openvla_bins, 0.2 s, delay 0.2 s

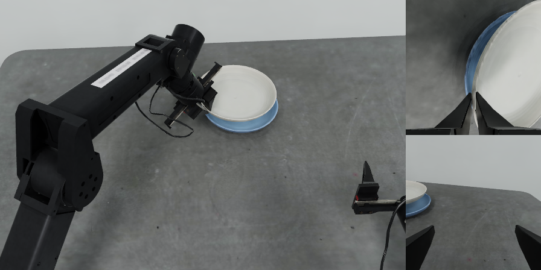R 327 54 550, 5 -69 72, 99 -5 -13, 90. L 10 -59 756, 38 32 87, 67 -75 -1, 4. Camera 615, 0 -64 -77

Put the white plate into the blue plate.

128 128 128 128 128 128 255 132 127 129 128 128 128 0
